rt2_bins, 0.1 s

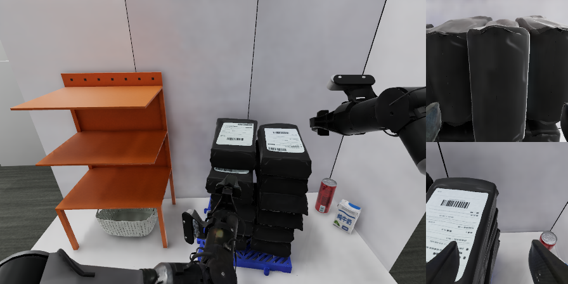R 395 -312 479, 88 -1 -48, 0 -100 1, 55. L 337 -71 312, 97 -22 -2, 1 -3 100, 99. Camera -90 -22 683, 89 -2 -45, -3 -100 -1

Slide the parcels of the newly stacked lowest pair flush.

0 128 128 128 128 128 128 115 128 128 128 128 128 128 1
